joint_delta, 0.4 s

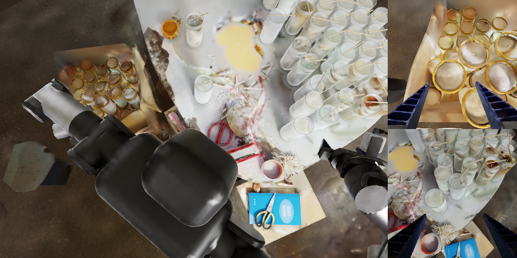R joints -24 -139 23 -116 -155 28 -119, 429 -323 293, 65 28 -70, 40 -92 0, 102. L joints 3 78 -90 -81 -34 45 -105, -14 659 -183, 24 59 -77, 92 -38 0, 82. Camera 60 -39 1023, 17 14 -98, 62 -79 0

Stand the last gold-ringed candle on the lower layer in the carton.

R500500500500500500500501 L562653553249524578565501
